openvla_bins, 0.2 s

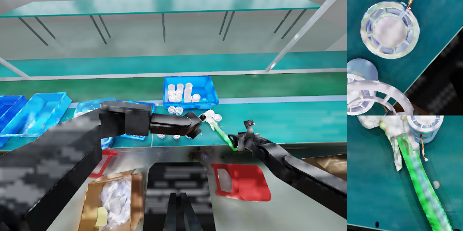R 328 107 521, -11 -16 98, 98 -16 9, 58. L 88 104 574, 3 48 88, 62 68 -39, 12. Base. Camera 692, -1 -50 -87

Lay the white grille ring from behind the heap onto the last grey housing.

128 128 128 128 128 128 149 140 135 133 127 128 126 19 128 128 128
